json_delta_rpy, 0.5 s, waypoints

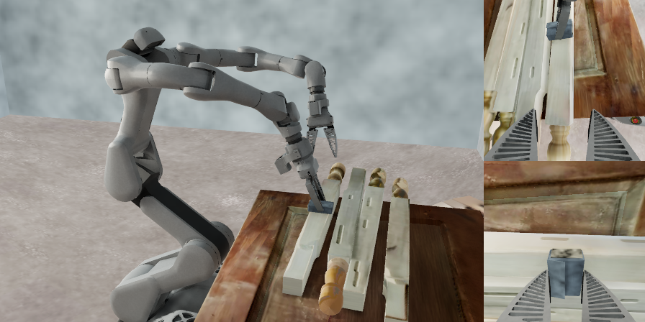R 664 -36 100, 42 2 -91, -5 100 -1, 53. L 612 224 184, 22 -37 -90, -98 -5 -21, 86. Camera 968 -1668 856, -32 88 -34, 94 34 0

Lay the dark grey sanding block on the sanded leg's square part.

{"right": {"position": {"x": 0.0, "y": -0.4, "z": 1.9}, "grip": 0.65}, "left": {"position": {"x": 0.3, "y": 0.0, "z": 0.3}, "rotation": {"roll": 0.0, "pitch": 0.0, "yaw": 0.1}, "grip": 0.74}}
